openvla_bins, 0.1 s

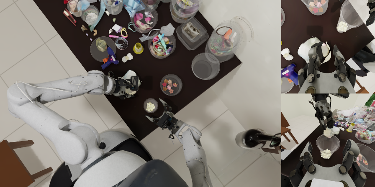R 58 67 1365, -78 -61 13, 62 -79 -2, 104. L -45 -9 1389, 64 15 75, -2 98 -19, 32. Camera 1459, 0 -13 -99

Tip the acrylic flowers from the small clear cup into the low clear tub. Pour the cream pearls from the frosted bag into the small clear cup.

138 136 120 128 128 128 220 128 126 115 128 128 128 67
